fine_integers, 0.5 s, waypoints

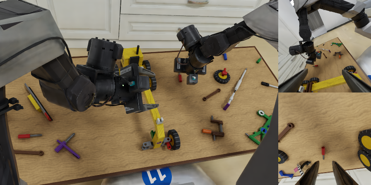R 452 -162 371, 42 -8 -91, 21 98 1, 29. L 273 31 533, 22 -85 -48, -91 0 -42, 76. Camera -39 181 992, 54 -20 -81, -19 -97 12
45221,-16248,37125,2807,26893,-537,2889,27331,3065,53260,14823,-18989,13042,7586

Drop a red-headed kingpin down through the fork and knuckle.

45618,-16987,33458,2797,27013,-642,2936,27329,3068,53255,14824,-18987,13039,7657
